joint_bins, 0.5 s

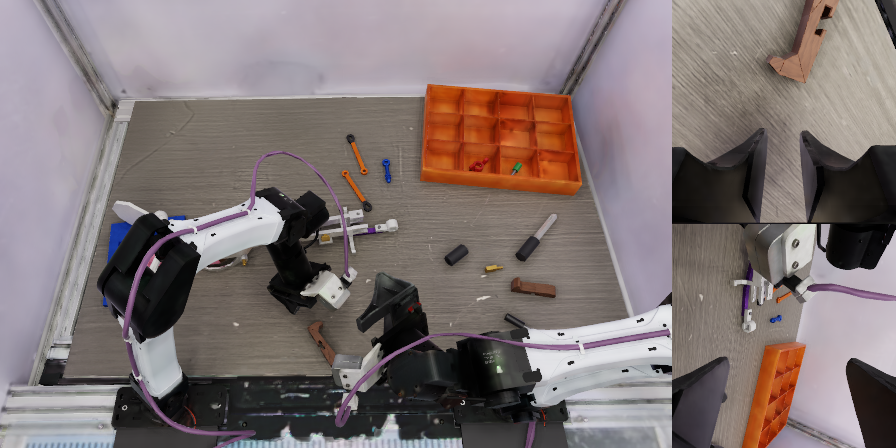R joints 95 51 38 -27 49 -51, 124 -76 205, 70 57 -43, 39 19 90, 89. L joints -42 107 71 -63 30 83, 179 73 44, -43 -28 -86, -79 57 21, 25. Camera -162 -9 962, 49 1 -87, -1 -100 -2

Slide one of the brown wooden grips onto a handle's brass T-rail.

128 128 128 128 128 128 255 124 126 121 129 138 162 72
